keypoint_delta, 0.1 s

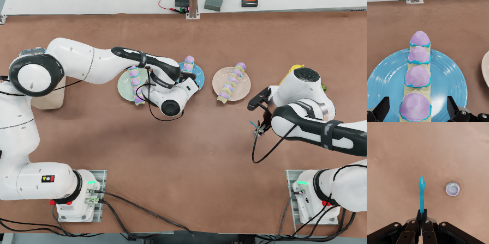R 308 894 253, -9 98 -20, 75 19 64, 4. L -12 988 538, 14 71 69, 98 -1 -18, 87. Camera 1046, -2 95 32, 100 2 0

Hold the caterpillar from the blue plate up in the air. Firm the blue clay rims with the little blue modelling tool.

R501500500503501502498499494 L505447496506503493499498503
